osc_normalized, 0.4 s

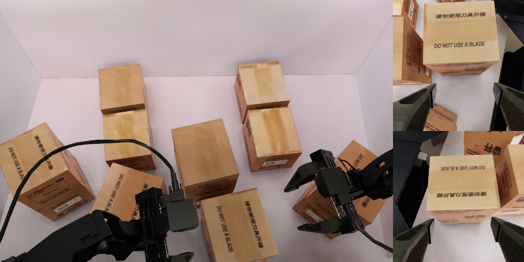R 171 -191 327, -15 66 -73, 97 23 0, 68. L 119 27 321, 11 -56 -82, -98 -20 1, 69. Camera 11 1 985, 44 0 -90, 0 -100 0

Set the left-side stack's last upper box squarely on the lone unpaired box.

[-0.004, -0.001, 0.000, -0.007, 0.000, -0.011, -1.00, -0.001, -0.001, 0.002, 0.000, 0.000, 0.000, -1.00]
